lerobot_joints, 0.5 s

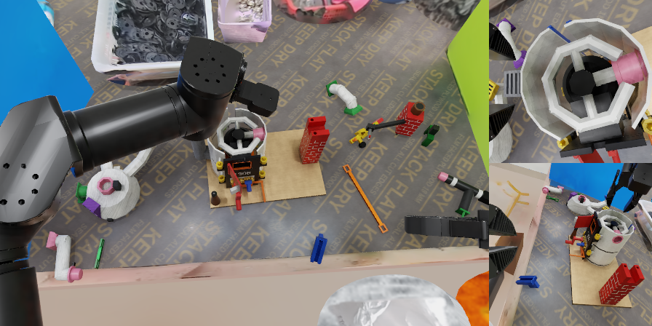R joints -88 -101 71 -112 -148 77 -6, 311 -279 282, 23 74 -63, 24 -68 -70, 12. L joints -111 13 -115 -77 16 49 -80, 565 102 178, 10 24 -97, -98 20 -5, 51. Camera 146 3 873, 42 0 -91, 0 -100 0
{"right_j1.pos": -88.0, "right_j2.pos": -100.8, "right_j3.pos": 70.6, "right_j4.pos": -111.7, "right_j5.pos": -148.4, "right_j6.pos": 76.6, "right_j7.pos": -6.5, "right_grip.pos": 13, "left_j1.pos": -111.4, "left_j2.pos": 12.5, "left_j3.pos": -114.7, "left_j4.pos": -77.3, "left_j5.pos": 15.7, "left_j6.pos": 49.0, "left_j7.pos": -80.4, "left_grip.pos": 54}

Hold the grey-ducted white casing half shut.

{"right_j1.pos": -78.1, "right_j2.pos": -93.6, "right_j3.pos": 68.3, "right_j4.pos": -116.8, "right_j5.pos": -165.6, "right_j6.pos": 64.6, "right_j7.pos": -39.3, "right_grip.pos": 13, "left_j1.pos": -113.8, "left_j2.pos": 23.2, "left_j3.pos": -114.5, "left_j4.pos": -97.4, "left_j5.pos": 11.6, "left_j6.pos": 47.1, "left_j7.pos": -70.4, "left_grip.pos": 0}
